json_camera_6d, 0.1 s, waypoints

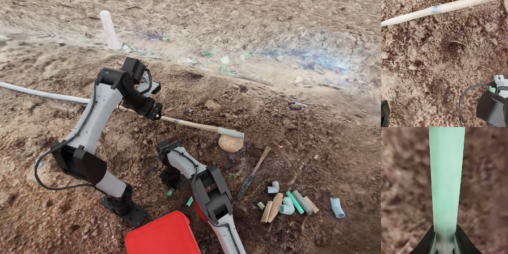R -76 267 946, -7 74 67, 85 39 -35, 16. L -162 -60 834, 23 30 93, 86 39 -34, 98. Camera 1254, 0 -66 -75
{"right": {"position": [-0.076, 0.267, 0.946], "rotation": [0.524, -0.542, 0.657, 0.849, 0.393, -0.353], "gripper": 0.016}, "left": {"position": [-0.162, -0.060, 0.834], "rotation": [0.460, -0.871, 0.173, 0.859, 0.387, -0.336], "gripper": 0.098}}

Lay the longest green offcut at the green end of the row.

{"right": {"position": [-0.075, 0.276, 0.953], "rotation": [0.525, -0.537, 0.661, 0.849, 0.387, -0.360], "gripper": 0.009}, "left": {"position": [-0.162, -0.060, 0.833], "rotation": [0.460, -0.871, 0.172, 0.858, 0.386, -0.337], "gripper": 0.098}}
